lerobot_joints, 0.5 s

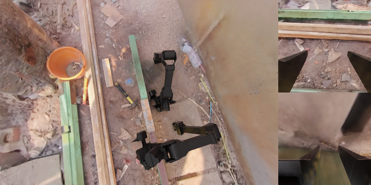R joints 78 117 75 -37 25 -115, 158 69 13, 46 7 -89, -18 98 -1, 38. L joints 1 70 74 -43 0 1, 355 317 280, 76 1 -64, 1 -100 -1, 86. Camera 285 110 957, -4 -17 -98, -97 25 0
{"right_j1.pos": 78.0, "right_j2.pos": 117.3, "right_j3.pos": 74.6, "right_j4.pos": -36.9, "right_j5.pos": 25.4, "right_j6.pos": -115.1, "right_grip.pos": 44, "left_j1.pos": 0.9, "left_j2.pos": 70.3, "left_j3.pos": 73.5, "left_j4.pos": -43.5, "left_j5.pos": 0.0, "left_j6.pos": 0.7, "left_grip.pos": 100}

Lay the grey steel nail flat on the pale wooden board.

{"right_j1.pos": 77.9, "right_j2.pos": 118.3, "right_j3.pos": 73.8, "right_j4.pos": -35.3, "right_j5.pos": 25.3, "right_j6.pos": -115.2, "right_grip.pos": 44, "left_j1.pos": 0.9, "left_j2.pos": 70.3, "left_j3.pos": 73.5, "left_j4.pos": -43.5, "left_j5.pos": 0.0, "left_j6.pos": 0.7, "left_grip.pos": 100}
